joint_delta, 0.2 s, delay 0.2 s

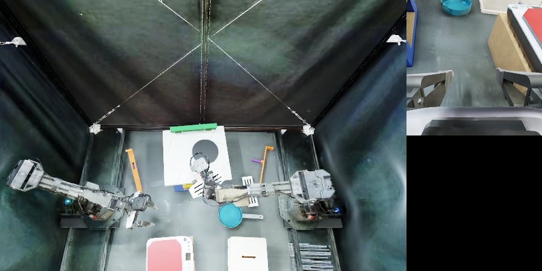R joints 2 11 -2 -35 66 74, 86 10 206, 52 30 -80, -50 86 0, 36. L joints -12 -41 75 4 1 -15, -55 210 112, -17 -79 -59, -98 10 16, 61. Camera -223 18 1238, 45 -2 -90, 0 -100 2

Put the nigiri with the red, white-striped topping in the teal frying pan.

R584436643465494633464
